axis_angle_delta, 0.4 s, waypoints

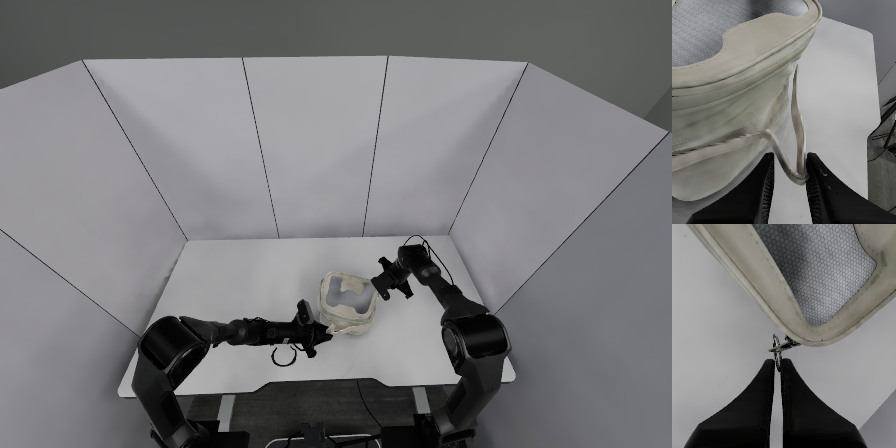R 374 -233 138, 19 10 -98, 84 51 22, 3. L 242 -28 92, 16 -85 -50, -93 -30 20, 21. Camera -89 -34 904, 70 -3 -71, -3 -100 1

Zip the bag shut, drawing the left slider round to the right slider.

right position: 1.5 -0.2 0.1; rotation: -0.10 -0.78 -0.61 2.3; gripper: 0.0
left position: -1.3 -0.6 0.2; rotation: -0.22 -0.09 -0.97 5.7; gripper: 0.8
